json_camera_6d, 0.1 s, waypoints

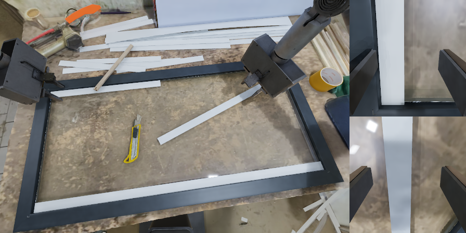R 259 -99 529, 0 32 95, -49 -83 28, 51. L -396 -84 524, 17 31 94, 13 93 -33, 46. Camera 525, 1 -33 -94
{"right": {"position": [0.259, -0.099, 0.529], "rotation": [-0.874, 0.460, -0.156, -0.485, -0.830, 0.276], "gripper": 0.051}, "left": {"position": [-0.396, -0.084, 0.524], "rotation": [0.978, -0.174, -0.117, 0.126, 0.934, -0.334], "gripper": 0.046}}

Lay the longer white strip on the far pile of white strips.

{"right": {"position": [0.257, -0.094, 0.534], "rotation": [-0.874, 0.456, -0.170, -0.486, -0.826, 0.284], "gripper": 0.050}, "left": {"position": [-0.398, -0.085, 0.524], "rotation": [0.978, -0.172, -0.114, 0.126, 0.936, -0.329], "gripper": 0.045}}
